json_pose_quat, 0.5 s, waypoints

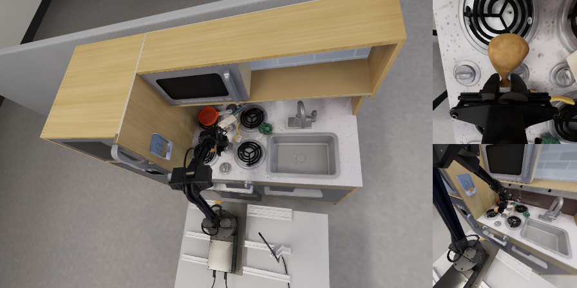R 303 41 64, -1 11 -99, 100 -1 -1, 16. Camera -6 -250 922, 33 33 -88, 10 -94 -31
{"arm": {"position": [0.303, 0.041, 0.064], "rotation": [0.043, -0.710, -0.702, -0.036], "gripper": 0.016}}

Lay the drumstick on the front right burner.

{"arm": {"position": [0.276, -0.084, 0.058], "rotation": [0.042, -0.847, -0.529, -0.046], "gripper": 0.000}}
